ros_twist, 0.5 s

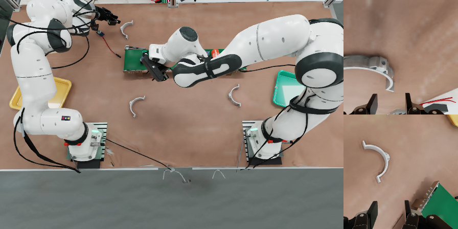R 271 121 234, -1 50 -87, 71 61 35, 42. L 786 382 77, 33 -63 -71, 89 46 1, 42. Camera -178 14 1068, 27 0 -96, -1 -100 -1

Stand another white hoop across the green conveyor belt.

right_twist: {linear: {x: 0.001, y: -0.001, z: -0.002}, angular: {x: 0.00, y: 0.00, z: 0.00}}
right_gripper: {position: 0.042}
left_twist: {linear: {x: 0.000, y: 0.001, z: 0.000}, angular: {x: 0.00, y: 0.00, z: 0.00}}
left_gripper: {position: 0.042}
